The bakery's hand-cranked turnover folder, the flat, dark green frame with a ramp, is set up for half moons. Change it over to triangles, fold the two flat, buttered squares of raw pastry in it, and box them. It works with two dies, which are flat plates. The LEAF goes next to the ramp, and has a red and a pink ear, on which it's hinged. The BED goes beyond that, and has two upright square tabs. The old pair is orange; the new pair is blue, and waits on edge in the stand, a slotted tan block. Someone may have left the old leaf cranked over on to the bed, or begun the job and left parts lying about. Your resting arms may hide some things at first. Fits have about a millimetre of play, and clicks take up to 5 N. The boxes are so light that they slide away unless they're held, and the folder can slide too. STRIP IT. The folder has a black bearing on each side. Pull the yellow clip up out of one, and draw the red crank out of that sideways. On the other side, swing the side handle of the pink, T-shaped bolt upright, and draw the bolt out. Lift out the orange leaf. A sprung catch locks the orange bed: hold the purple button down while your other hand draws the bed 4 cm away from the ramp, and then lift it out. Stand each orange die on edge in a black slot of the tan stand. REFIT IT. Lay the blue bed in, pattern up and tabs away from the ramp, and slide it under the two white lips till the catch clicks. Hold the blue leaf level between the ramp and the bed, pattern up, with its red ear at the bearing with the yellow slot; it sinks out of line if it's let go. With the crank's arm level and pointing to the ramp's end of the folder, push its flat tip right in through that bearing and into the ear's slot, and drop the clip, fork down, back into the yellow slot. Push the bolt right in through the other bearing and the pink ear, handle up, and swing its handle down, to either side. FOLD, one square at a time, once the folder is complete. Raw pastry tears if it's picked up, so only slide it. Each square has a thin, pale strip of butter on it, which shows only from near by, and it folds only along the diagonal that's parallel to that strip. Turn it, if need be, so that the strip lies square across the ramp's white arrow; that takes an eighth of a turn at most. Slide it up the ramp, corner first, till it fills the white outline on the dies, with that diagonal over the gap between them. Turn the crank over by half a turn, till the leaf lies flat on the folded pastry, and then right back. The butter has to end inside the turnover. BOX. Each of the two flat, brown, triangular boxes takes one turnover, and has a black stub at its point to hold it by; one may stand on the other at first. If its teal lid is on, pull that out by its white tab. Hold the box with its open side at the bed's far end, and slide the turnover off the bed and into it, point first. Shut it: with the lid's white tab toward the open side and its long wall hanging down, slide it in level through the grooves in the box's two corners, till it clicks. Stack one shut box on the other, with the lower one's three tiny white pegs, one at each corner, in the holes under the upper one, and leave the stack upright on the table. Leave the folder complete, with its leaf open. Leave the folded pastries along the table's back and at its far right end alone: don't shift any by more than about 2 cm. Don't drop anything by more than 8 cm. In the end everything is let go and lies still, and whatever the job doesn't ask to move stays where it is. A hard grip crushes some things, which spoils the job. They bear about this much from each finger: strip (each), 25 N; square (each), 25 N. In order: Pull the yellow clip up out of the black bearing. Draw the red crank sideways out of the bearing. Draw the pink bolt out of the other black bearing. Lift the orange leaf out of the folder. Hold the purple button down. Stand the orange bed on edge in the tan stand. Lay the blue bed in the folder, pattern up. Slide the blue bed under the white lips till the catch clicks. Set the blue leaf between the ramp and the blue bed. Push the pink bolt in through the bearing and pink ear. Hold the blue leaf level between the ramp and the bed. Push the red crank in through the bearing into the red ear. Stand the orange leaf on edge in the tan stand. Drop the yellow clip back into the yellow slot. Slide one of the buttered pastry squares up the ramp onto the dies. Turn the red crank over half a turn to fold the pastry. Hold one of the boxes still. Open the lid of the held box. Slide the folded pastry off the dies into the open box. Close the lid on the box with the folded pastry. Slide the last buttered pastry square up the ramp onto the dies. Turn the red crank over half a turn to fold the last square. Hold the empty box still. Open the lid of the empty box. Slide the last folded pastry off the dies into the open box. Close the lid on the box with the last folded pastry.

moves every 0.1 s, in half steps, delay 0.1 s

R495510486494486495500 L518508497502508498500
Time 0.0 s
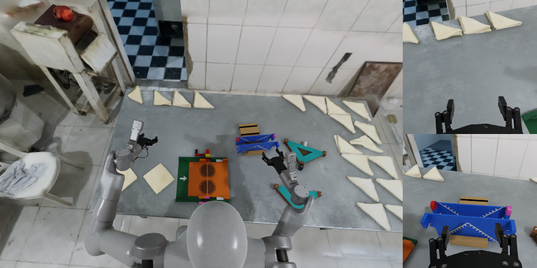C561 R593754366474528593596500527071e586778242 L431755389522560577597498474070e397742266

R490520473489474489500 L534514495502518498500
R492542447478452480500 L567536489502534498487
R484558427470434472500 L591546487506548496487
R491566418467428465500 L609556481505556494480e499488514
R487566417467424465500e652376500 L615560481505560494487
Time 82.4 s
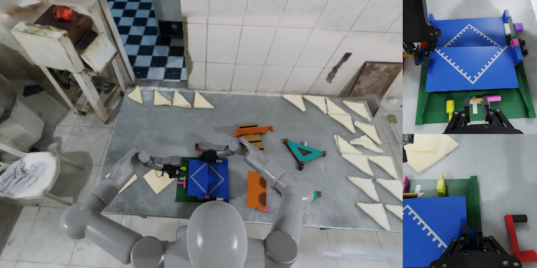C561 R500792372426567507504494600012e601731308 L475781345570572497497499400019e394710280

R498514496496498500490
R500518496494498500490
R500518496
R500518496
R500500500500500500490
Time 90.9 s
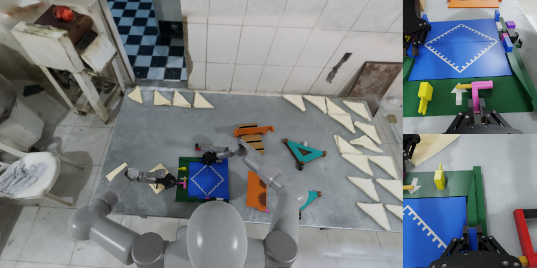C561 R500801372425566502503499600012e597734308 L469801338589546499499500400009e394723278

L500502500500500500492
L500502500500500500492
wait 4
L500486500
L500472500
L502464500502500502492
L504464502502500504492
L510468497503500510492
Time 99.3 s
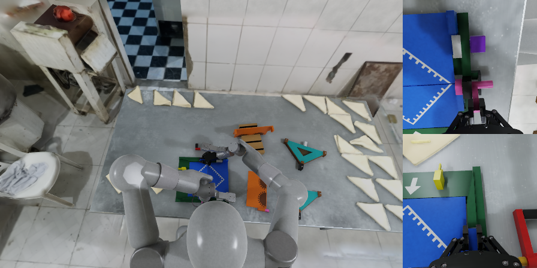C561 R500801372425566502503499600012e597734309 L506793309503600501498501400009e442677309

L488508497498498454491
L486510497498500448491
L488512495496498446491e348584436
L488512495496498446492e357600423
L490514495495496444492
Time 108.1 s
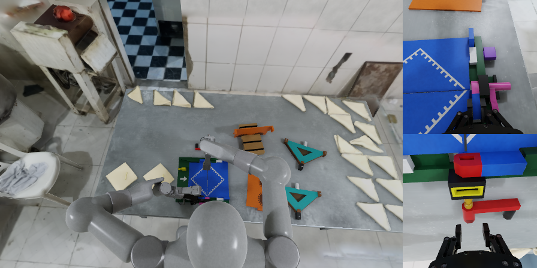C561 R512797397499589546400498502033e570708320 L503800315576565499498500400012e396712284

R502536506
R500526502e500528498
R500514502e504520500
R500510496
R502504500
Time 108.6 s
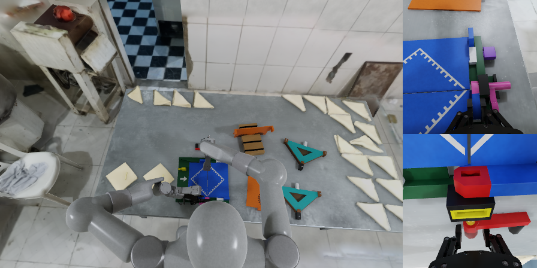C561 R512803399499589546400498502033e569713320 L503800315576565499498500400012e397712285

R502500500
R502500500500500502475
R502500500500500502475
R502500500500500500483
R498500500500500500489
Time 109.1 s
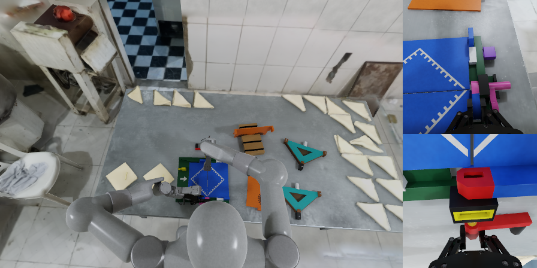C561 R512804398499589546400498502020e569713320 L503800315576565498498500400012e397712285

R498500500500500500489
R500500500500500500489
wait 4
R502496498500500502490
R502490496498500506490 L502500502
R502488494
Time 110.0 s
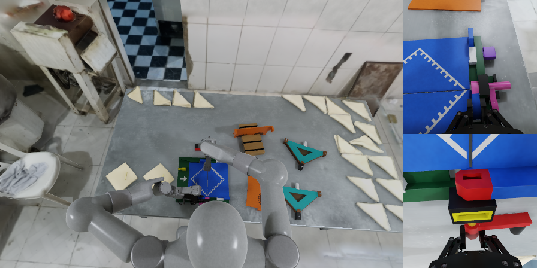C561 R512804398498589546400497502020e570713320 L503800315576565498498500400012e397712285

R502490494
R500494494
hold
hold
hold
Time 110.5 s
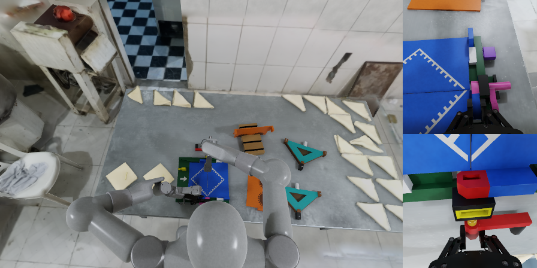C561 R512802397496589545400495502020e573712320 L504800315576565498498500400012e397712285

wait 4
R502500496 L500498500
R501500492
R501500490
R499500488
R499500488
R499500486
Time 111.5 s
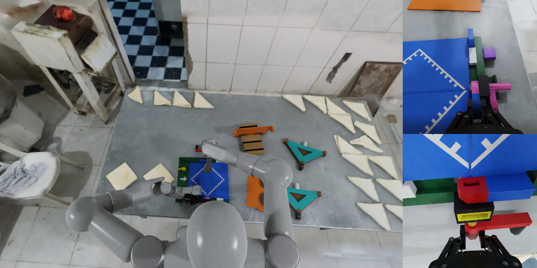C561 R512802394496589545400495502020e574712320 L504800315576565498498500400012e397712285

R501500486
R501500488
R501500488
R499500488e512508499
R499500486e512510499
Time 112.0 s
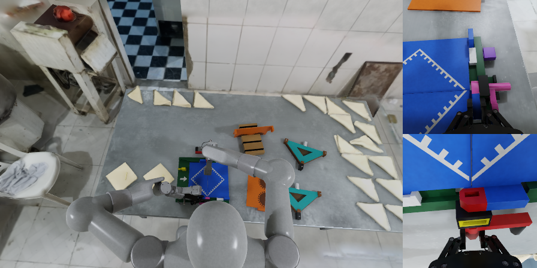C561 R512802391497589546400495502020e576711319 L504800315576565498498500400012e397712285

R499502484
R499502484
R499502486
R499500488
R499500488
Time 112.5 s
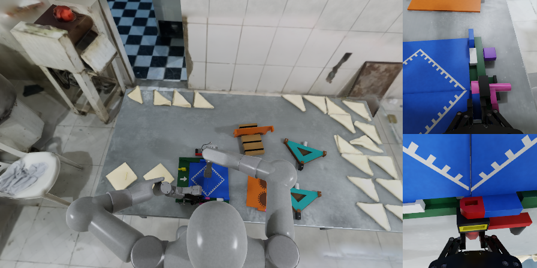C561 R512802388496589545400495502020e578712319 L504800315576565498498500400012e397712285

R499500492
hold
hold
hold
R500500498500500500515 L498500500500500500514
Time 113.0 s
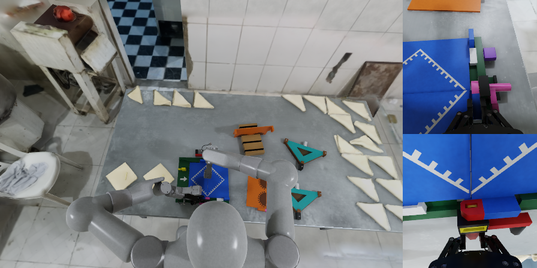C561 R512802387496589545400495502020e579712319 L504800315576565498498500400012e397712285

R500500498500500500515 L498500500500500500510
R498502500500500500512 L500500500500500500507
hold
hold
hold
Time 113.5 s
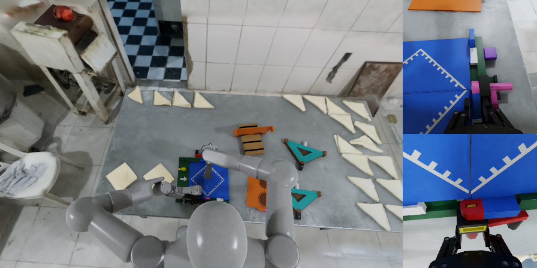C561 R512802387496589546400495502033e579711319 L504800315576565498498500400021e396712284

hold
R500482494 L492482499
R501462490 L484462499
R503452492 L484460503
R507458493500502502500 L488468505
R515472493496508506500 L494484502
R523480492495512508500 L498494500
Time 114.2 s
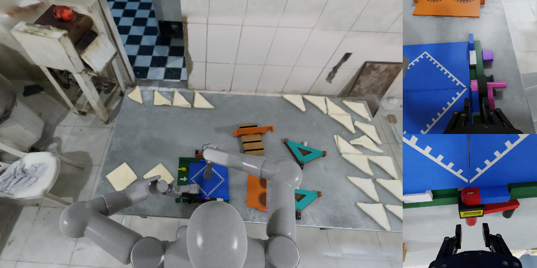C561 R513794384496589544400494503033e583708318 L501793316576565498498500400020e394709281

R551486486485522515500 L493494513501500512500
R570490478480532524500 L486492529502500524500
R606488473473548532493 L477480562504502546510
R625492462463558541493 L465474585503502566510
R639492463461564543493 L459472608508502576508
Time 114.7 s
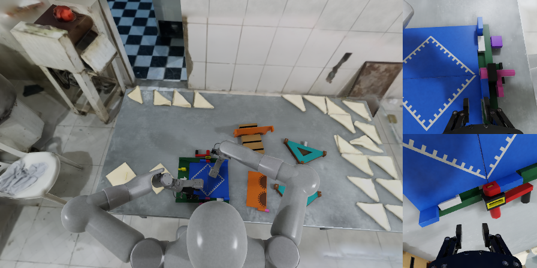C561 R528791377487595529409477534030e600708312 L496792323557582498498498400026e400703287

R643496462461564543500 L455478612506502580500e619432603
R643502460461564543500 L457492612506502580500e647440600
R643508460459564543500 L461502612506500578500
R645514458459564543500 L465508587503500566500
R645518460461566541500 L472508571504500552500
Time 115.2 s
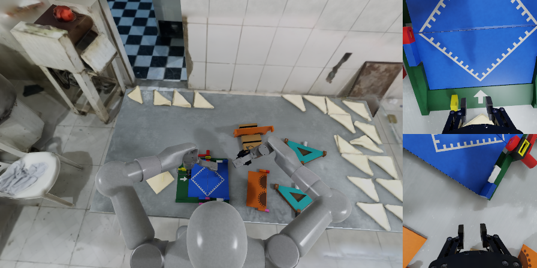C561 R560790367458590509455470584025e625712292 L484790349491600500497500400031e430688309

R641522458461564541500 L479506544503500532500
R637524459461560539500 L488504527501500518500
R614524467468548531500 L493502513501500508500
R588520475476538522500e512518469 L498502504
R551514482485522515500
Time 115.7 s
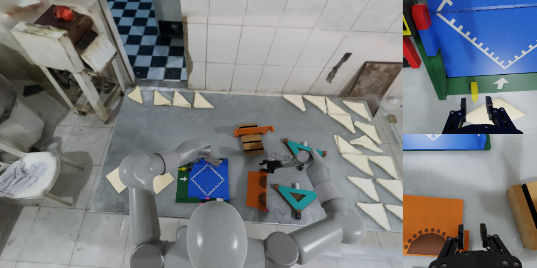C561 R590794358433574511509494599025e634716276 L480791358471596502497501400031e448686314

R531512487491512509500
R511506493496506502500 Le492510503
R504502498 Le492510503
L502502498
hold
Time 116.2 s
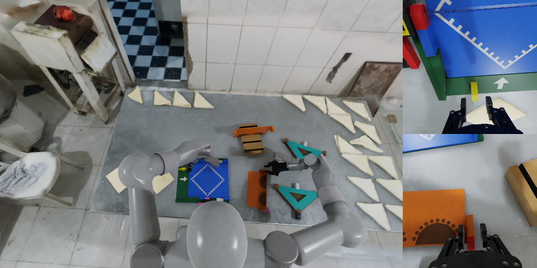C561 R596795356430571512517500598025e635717274 L480791357470596501497501400031e448687314

hold
hold
hold
hold
hold
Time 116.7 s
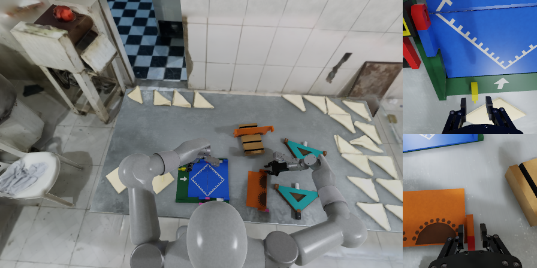C561 R596795356430571512517500598025e635718274 L480791358470595502497501400031e448688315

R492510501 L496516500
R482520499 L494530500502502502500
R472530500 L488538501
R468534499 L484540499
R472528498 L484534499
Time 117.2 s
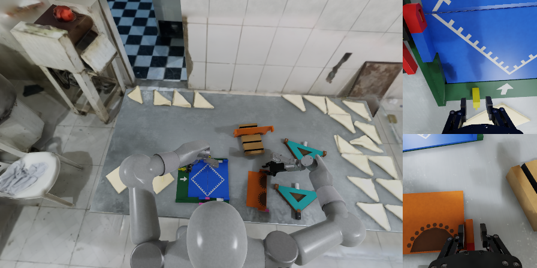C561 R593799357431571514518499598025e634719275 L479796358470595503496502400031e447691315

R480520498 L488526501
R490510499 L494512500
R496506498 L498504500
R498504498498498500475 L500502500500500500468
R498502498498498500475 L500502500500500500468
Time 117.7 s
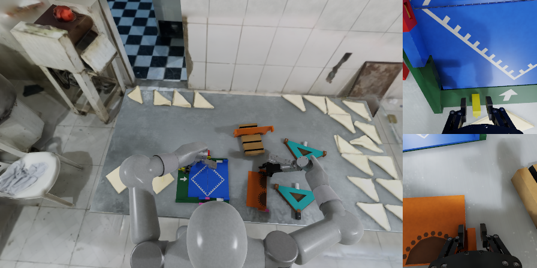C561 R589802357430571513518500598020e634720276 L477801358470595503497502400025e446694316

R500502498500498500485 L500500500500502500480
R500500500500500500489 L500500502500502500489
R500502500500500500489 L500500500500500500489e494508500
R500502500500500500489 L500500500500500500489e494508500
hold
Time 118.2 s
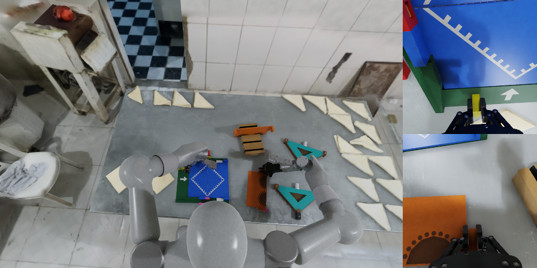C561 R589802357430571512517500599012e634720276 L477801358469595503496502400011e446694316

hold
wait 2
R500480500 L500486500
R500460500 L500470500
R498446504504496498490 L502464504502500498490
R497444510508494495490 L504468506502500496490
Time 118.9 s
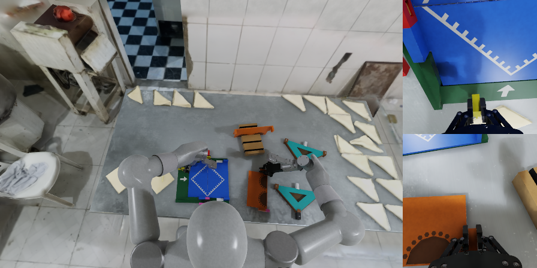C561 R589799356431571511517500599012e634718275 L477798358470595502496501400011e445693315

R489428517515484487490 L508474505499500488490
R486414521522476480490 L513478507501500482490
R471388538534464471490 L527470516499500460490
R464376547541454461490 L544462523499500442490
R449392560547448458490 L555464538500496428490
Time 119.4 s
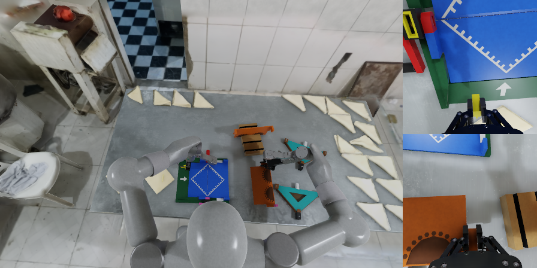C561 R587781361444582511493483598012e635713275 L482791360492600501496501400011e436692313

R443420565549446456490 L571476538498498422490
R437446563548444454490 L572482542498496420490
R433454566548444454490 L572482542496496420490
R431462566546444452490 L568490543496496420490
R433466564546444452490 L566498541496498422490
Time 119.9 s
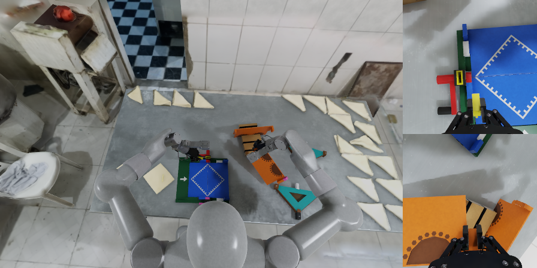C561 R575766377475592529438462568012e629707286 L502783370559580500497502400011e421706308

R433474562546442452490 L546516528497498434490
R435484559546442452490 L534528519496498446490e536604501
R440528553544444452490e471498534 L519524511495498466490
R446566547542446452490e474516530 L513518507496498480490
R460582527531456461490 L506504505499500492490
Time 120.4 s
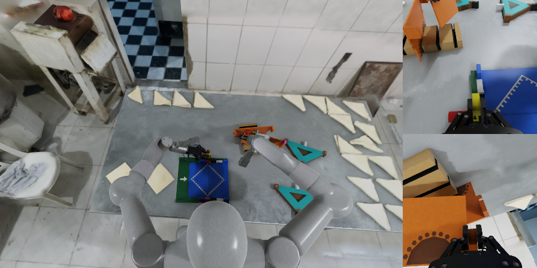C561 R561765394493580560402482513012e621705296 L512785376590544499498500400011e426727308

R469580513522468472490 L502504502
R484554505513482485490
R488532499505490494490
R494508502504496496490
R496504500
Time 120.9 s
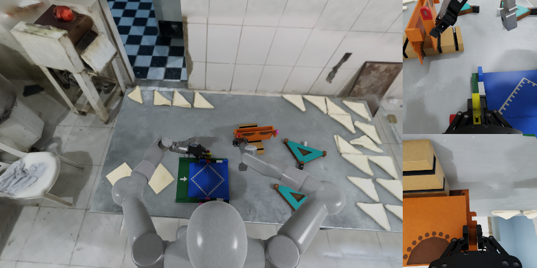C561 R556779397493571570400500490012e619710299 L512786376591542499498500400011e427729309

hold
hold
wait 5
R500502498504500502490
R498504494510498501490
R497508490506498502490
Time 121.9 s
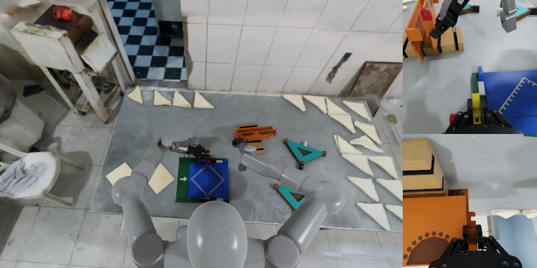C561 R555779398494569572400501490012e618710299 L512786376591542499498500400011e427729309

R499512490
R500508494502500502490
R500512494
R499516492
R500512494
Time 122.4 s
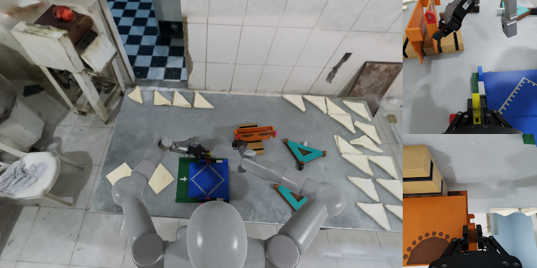C561 R555781396493567574401501490012e619712298 L512786376591542499498500400011e427729309

R500512498
R500514498
R500518498
R500524496
R502528494
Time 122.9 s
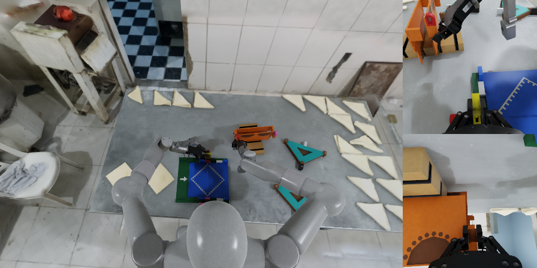C561 R555782397492565575401500490012e619712298 L512786376591542499498500400011e427729309

R500500500500500500490
R500500500
hold
R500504498
R500504498
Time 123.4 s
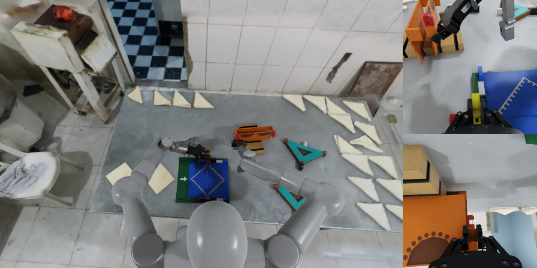C561 R555782398492565576401500490012e619712299 L512786376591542499498500400011e427729309

R500504498
R500496494
R501488492496500498490
R501486492
R500484496
R500486502
R500490502
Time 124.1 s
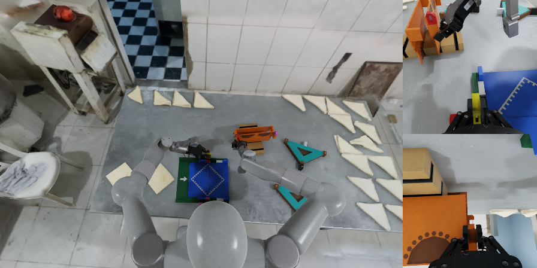C561 R555781396493567574401501490012e619711298 L512786376591542499498500400011e427729309

R500492504
R500492504
R500492504
R498492504
R500494502
R500496500
hold
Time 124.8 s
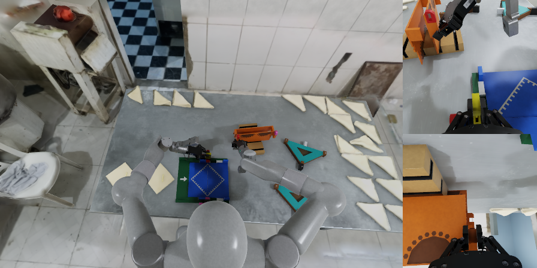C561 R555780396493567574401501490012e620711298 L512786376591542499498500400011e427729309

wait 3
R500504500
R500506498
R500512496
R500518494
R500516494
R500516496
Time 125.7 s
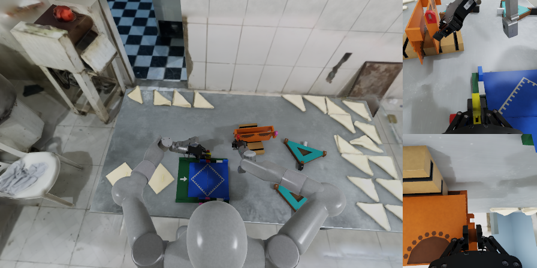C561 R555781396493566575400501490012e620712298 L512786376591542498498500400011e427729309

R498518498
R498520498
R498520498
R500520498
R500520498
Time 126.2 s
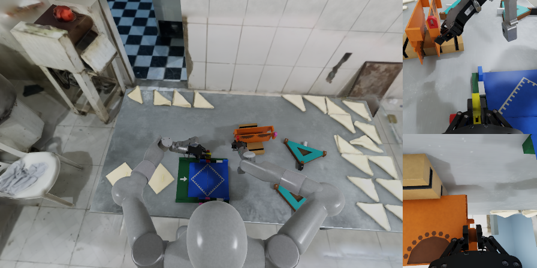C561 R555783396493566575400501490012e619713299 L512786376591542498498500400011e427729309

R500520498
R498520498
R498518498
R498512498
R500506498
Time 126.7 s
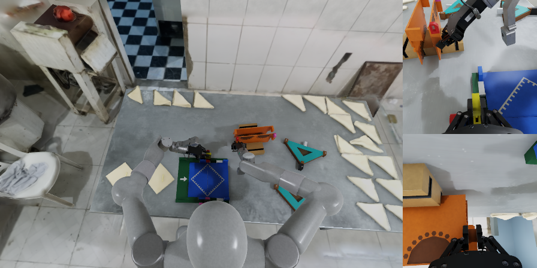C561 R555787396493566575400501490012e619714299 L512786376591542498498500400011e427729309

R500506498
R500506498
R500504498
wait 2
R500502498500498500514
R500502500500498500513
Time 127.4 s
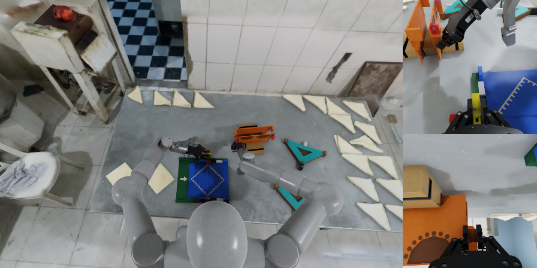C561 R555787396493566575401501490012e619714299 L512786376591542498498500400011e427729309

R502500500500500500511
hold
hold
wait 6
L500504500
L498506498
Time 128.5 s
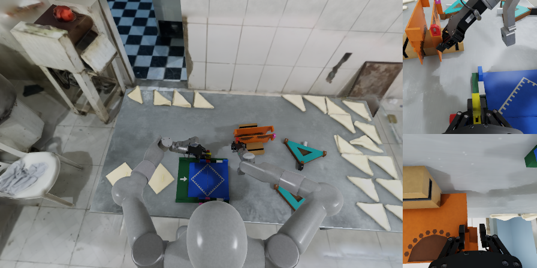C561 R555787396492566575401501489023e619714299 L512786376591542499498500400011e428729308

L498508498502500498490
L498508498
L498510498
L498510500500502498490
L498516500
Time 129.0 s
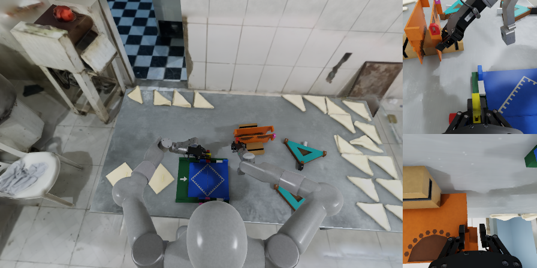C561 R555787396492566575401501489023e619714299 L512787376591540498498501400011e428730308

L498520500
L498524496
L498528496
L500500500500500500490
hold
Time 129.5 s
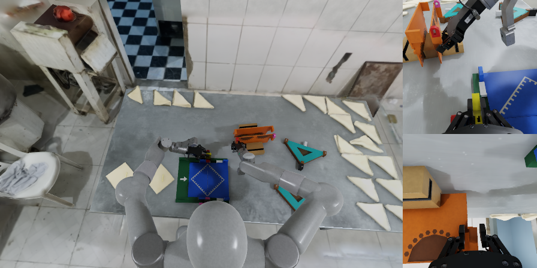C561 R555787396492566575401501489023e619714299 L512787377592538498497502400011e430732309

hold
hold
hold
L498502496
L496500494498498504490
L496500496
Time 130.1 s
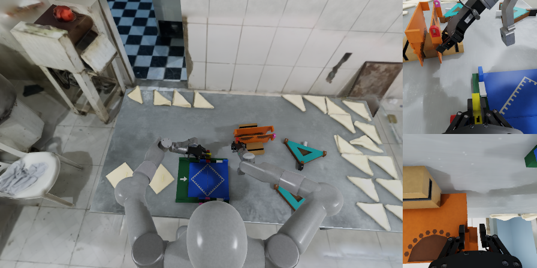C561 R555787396492566575401501489023e619714299 L512787376592539498497502400011e429731309

L498502496
hold
hold
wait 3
L502498502498500498490
L502498502498500496490
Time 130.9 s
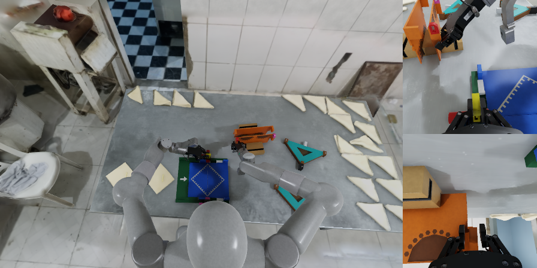C561 R555787396492566575401501489023e619714299 L512787376591540498498501400011e428731308

L502502502
L502506500
L502510500
L504514498
L504518498
